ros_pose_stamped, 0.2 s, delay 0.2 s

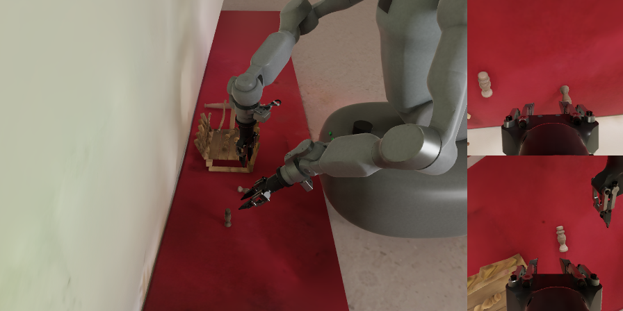R 473 -27 119, -2 -8 -100, 51 86 -8, 39. L 483 133 66, 71 -8 -70, 12 99 0, 45. Camera 485 1060 920, 2 -81 -58, -100 -3 0
right_pose: {position: {x: 0.4725, y: -0.0268, z: 0.1192}, orientation: {x: 0.265, y: 0.963, z: -0.043, w: 0.003}}
right_gripper: {position: 0.0393}
left_pose: {position: {x: 0.4829, y: 0.1327, z: 0.0657}, orientation: {x: 0.056, y: 0.919, z: -0.022, w: 0.390}}
left_gripper: {position: 0.0452}

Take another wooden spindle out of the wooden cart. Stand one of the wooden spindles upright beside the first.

right_pose: {position: {x: 0.4827, y: -0.0738, z: 0.1560}, orientation: {x: 0.345, y: 0.935, z: -0.078, w: 0.010}}
right_gripper: {position: 0.0402}
left_pose: {position: {x: 0.4623, y: 0.0919, z: 0.0647}, orientation: {x: 0.081, y: 0.919, z: -0.034, w: 0.385}}
left_gripper: {position: 0.0456}
